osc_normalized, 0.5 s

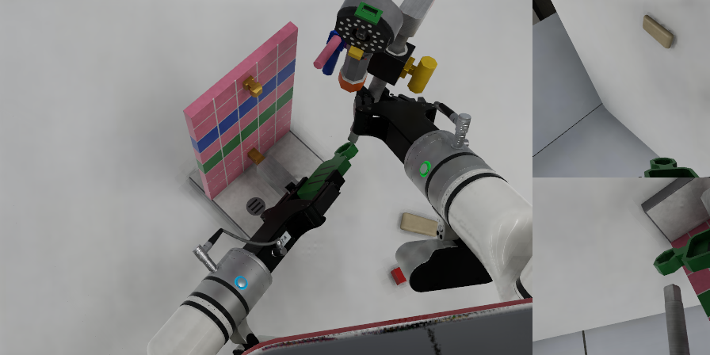R 410 -113 210, 80 14 -58, -1 98 21, 16. L 343 -45 130, 67 -67 -30, 22 57 -79, 46. Camera 100 55 831, 35 -6 -93, -16 -99 0

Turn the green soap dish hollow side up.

[0.000, 0.000, 0.000, 0.000, 0.000, 0.000, 1.00, -0.001, -0.001, 0.002, -0.752, 0.753, 0.328, 1.00]
